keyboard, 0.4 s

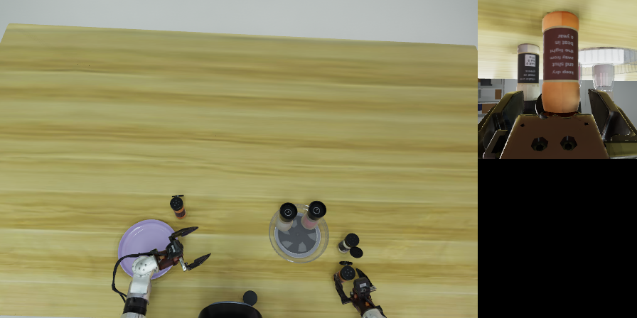R 347 1137 172, -23 44 87, -97 0 -26, 65. L -90 1053 249, 88 11 46, -46 0 89, 78. Camera 1218, 2 90 44, 100 -2 0

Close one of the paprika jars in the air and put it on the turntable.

-
